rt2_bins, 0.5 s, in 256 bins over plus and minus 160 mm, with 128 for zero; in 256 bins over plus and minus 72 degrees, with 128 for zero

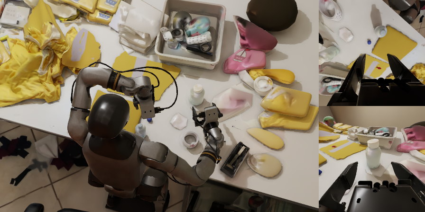R 324 -250 86, 83 48 -27, 50 -87 -1, 80. L 212 -33 182, 0 1 -100, -49 87 1, 49. Camera -420 -282 1559, 42 13 -90, 29 -96 0

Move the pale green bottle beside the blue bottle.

0 150 140 119 128 128 128 1 128 128 128 128 128 128 101
